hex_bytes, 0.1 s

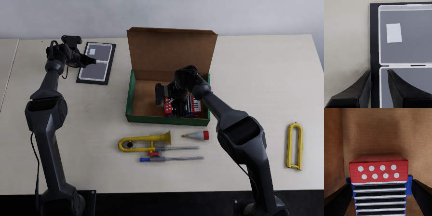R 47 864 382, -10 99 1, -5 -2 100, 91. L -363 890 598, 4 91 42, 100 0 -9, 25. Camera 911, -1 92 39, 100 1 0

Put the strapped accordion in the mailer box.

8097FE76F7DC8107FC173800800800800800800FFF
